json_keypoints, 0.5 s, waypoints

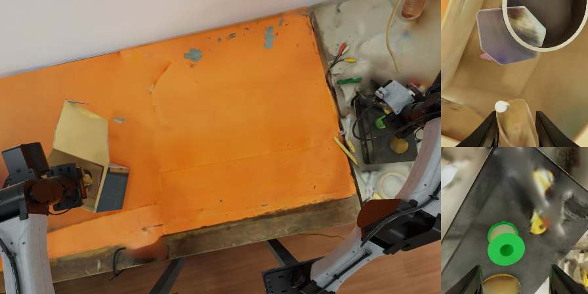R 378 -577 110, 15 -15 -98, 44 -88 20, 50. L 404 274 151, 16 0 -99, 99 -5 16, 28. Camera 307 -84 890, 13 -1 -99, -23 -97 -2
{"right": {"points": [360.2, -559.9, 226.9, 362.3, -546.9, 102.6, 393.1, -608.1, 116.4]}, "left": {"points": [385.5, 273.6, 269.6, 428.3, 272.6, 154.9, 380.4, 275.2, 147.3]}}

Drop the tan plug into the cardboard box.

{"right": {"points": [360.2, -559.8, 227.0, 362.2, -546.5, 102.6, 393.3, -608.1, 116.4]}, "left": {"points": [380.2, 272.2, 279.1, 426.1, 273.3, 165.9, 382.2, 275.8, 157.1]}}
